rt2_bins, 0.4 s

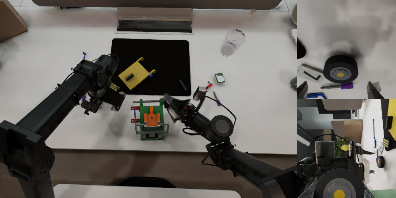R 362 -59 157, 58 82 -1, -2 -1 -100, 50. L 407 209 55, 9 25 -96, -94 33 0, 66. Camera 143 -4 756, 35 1 -94, 4 -100 0

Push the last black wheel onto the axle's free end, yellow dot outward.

0 128 128 128 128 128 128 230 129 132 114 128 128 128 60
